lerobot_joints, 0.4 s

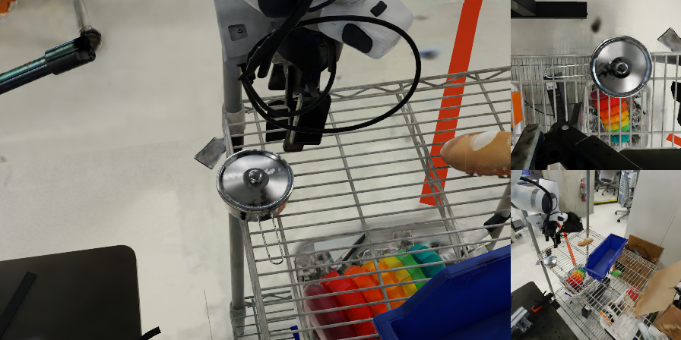R joints 24 38 14 -96 -4 125 35, 507 393 154, -18 0 -98, -6 100 1, 89. Camera 414 -186 829, 6 60 -80, 99 -10 0
{"j1.pos": 24.0, "j2.pos": 37.8, "j3.pos": 13.8, "j4.pos": -96.2, "j5.pos": -4.4, "j6.pos": 125.2, "j7.pos": 34.9, "grip.pos": 100}

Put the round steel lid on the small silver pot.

{"j1.pos": 23.6, "j2.pos": 37.3, "j3.pos": 14.2, "j4.pos": -96.8, "j5.pos": -4.4, "j6.pos": 125.2, "j7.pos": 35.0, "grip.pos": 100}
